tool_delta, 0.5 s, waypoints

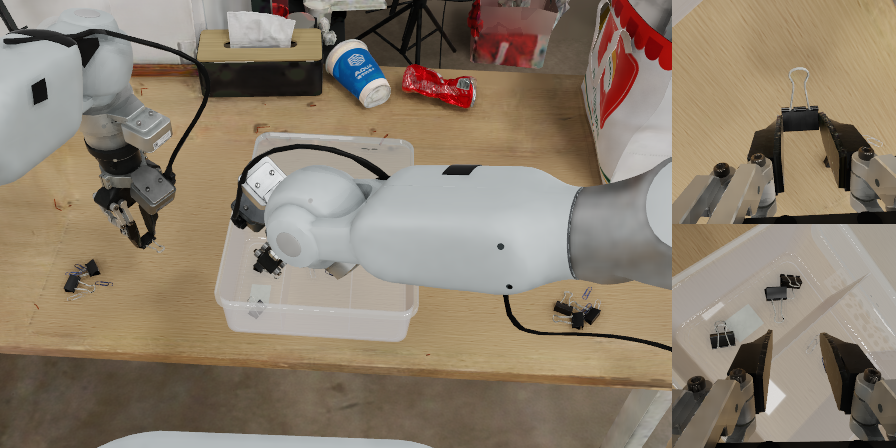R -63 748 605, -16 84 53, 67 -30 68, 34. L -259 765 642, 0 100 0, -58 0 -82, 23. Camera 865, 1 75 66, 100 -1 0

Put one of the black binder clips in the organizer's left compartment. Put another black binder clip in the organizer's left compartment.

R380597464511481503501 L633436484500500514477
